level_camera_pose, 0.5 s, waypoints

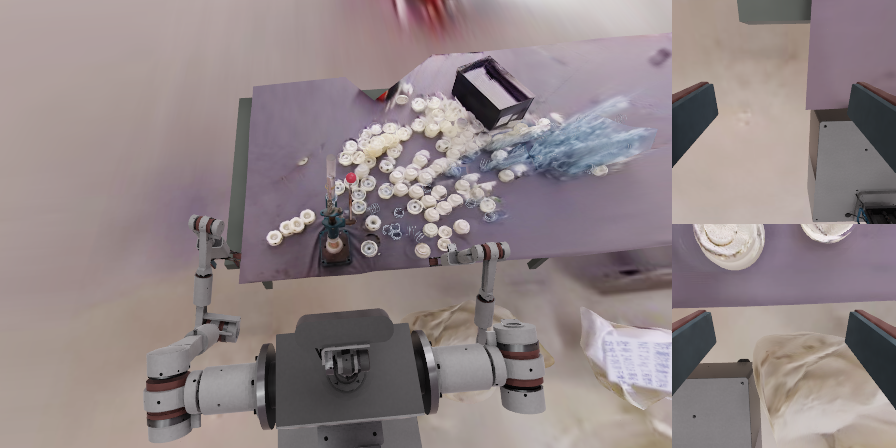R 371 1218 526, -2 95 32, 100 1 5, 78. L -431 1220 522, 1 100 -1, 100 -1 5, 78. Camera 1296, -2 87 50, 100 2 0
R593804381498595532600501505078 L392805380501600499600499505078

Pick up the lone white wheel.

R589804388491595528596500530078
